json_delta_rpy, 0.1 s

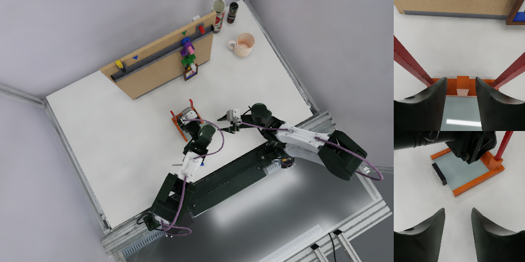R 232 -106 70, 44 85 -30, 89 -46 -1, 37. L 359 14 59, 96 7 -25, 8 -100 1, 40. Camera 166 55 958, 10 -6 -99, -49 -87 1

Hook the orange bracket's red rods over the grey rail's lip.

{"left": {"position": {"x": -0.1, "y": 0.4, "z": -0.6}, "grip": 0.46}}
